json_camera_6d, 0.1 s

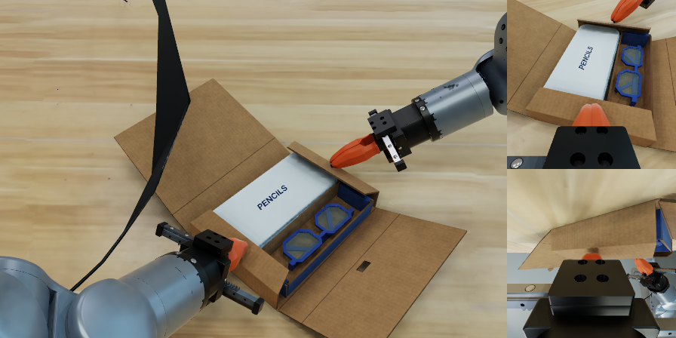R 122 -12 659, -86 43 26, 15 72 -68, 0. L -18 95 558, 42 -14 90, 87 35 -35, 0. Camera 521, -1 -69 -72
{"right": {"position": [0.122, -0.012, 0.659], "rotation": [0.482, 0.549, 0.683, 0.148, 0.717, -0.681], "gripper": 0.000}, "left": {"position": [-0.018, 0.095, 0.558], "rotation": [0.267, -0.927, -0.265, 0.870, 0.350, -0.348], "gripper": 0.000}}

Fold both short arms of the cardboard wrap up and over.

{"right": {"position": [0.120, -0.005, 0.660], "rotation": [0.486, 0.550, 0.679, 0.152, 0.712, -0.686], "gripper": 0.000}, "left": {"position": [-0.018, 0.098, 0.564], "rotation": [0.271, -0.926, -0.261, 0.870, 0.352, -0.345], "gripper": 0.000}}
